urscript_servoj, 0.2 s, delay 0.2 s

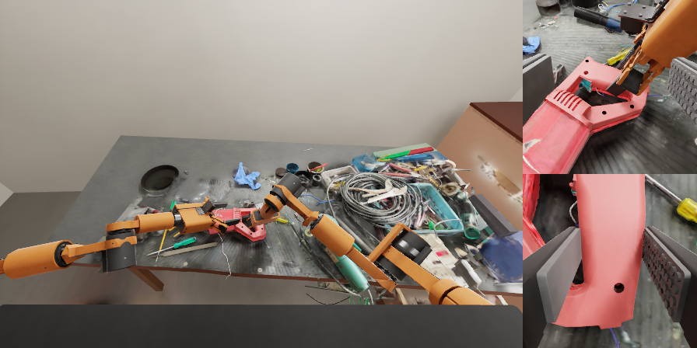R joints 144 -98 -140 -66 25 88 34, 495 7 50, 36 12 -92, 28 -96 -2, 41. L joints -109 -53 165 -124 2 43 -36, 455 96 189, 48 -67 -56, -81 -58 0, 71. Torso joints 284. Base. Camera 56 -2 800, 69 0 -73, 0 -100 0
servoj([2.5077, -1.7023, -2.4515, -1.1575, 0.4293, 1.5329, 0.5935]) # right
rq_move(112) # right
servoj([-1.8989, -0.9263, 2.8825, -2.1712, 0.0346, 0.7461, -0.6297]) # left
rq_move(5) # left
set_torso([0.284])
set_base([0.000, 0.000, 0.0000])

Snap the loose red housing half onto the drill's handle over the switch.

servoj([2.5219, -1.7205, -2.4491, -1.1169, 0.4325, 1.5417, 0.5848]) # right
rq_move(179) # right
rq_move(0) # left
set_base([0.000, 0.000, 0.0001])
